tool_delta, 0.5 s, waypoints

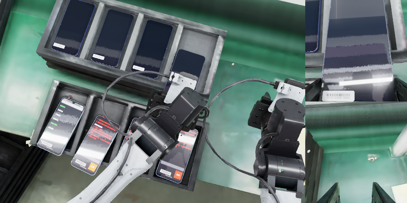R 287 874 225, 23 64 74, 95 0 -30, 35. L 60 924 236, 18 79 59, 95 1 -31, 77. Camera 1134, 0 97 24, 100 0 0

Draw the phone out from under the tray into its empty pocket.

R495500504500498500501 L518509510502498498460
